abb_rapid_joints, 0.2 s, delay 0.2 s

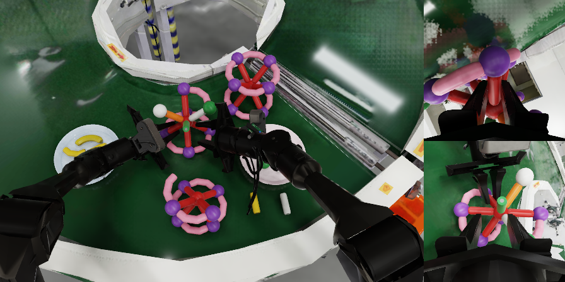R joints 22 107 -68 78 25 29, 426 -13 124, 50 65 -57, 72 6 70, 37. L joints -12 125 -67 64 -45 -9, 485 59 48, 58 -73 -35, 80 42 44, 17. Camera 52 -24 838, 44 -2 -90, -6 -100 -1
T_ROB_R: MoveAbsJ [22.4,107.0,-67.5,78.1,24.9,28.7], vmax, fine, tool0;
T_ROB_R: g_MoveTo 37.3;
T_ROB_L: MoveAbsJ [-12.4,124.6,-67.2,64.0,-44.7,-9.3], vmax, fine, tool0;
T_ROB_L: g_MoveTo 17.2;

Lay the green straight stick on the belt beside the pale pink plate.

T_ROB_R: MoveAbsJ [22.2,106.6,-68.5,78.7,25.4,28.5], vmax, fine, tool0;
T_ROB_R: g_MoveTo 36.2;
T_ROB_L: g_MoveTo 0.0;
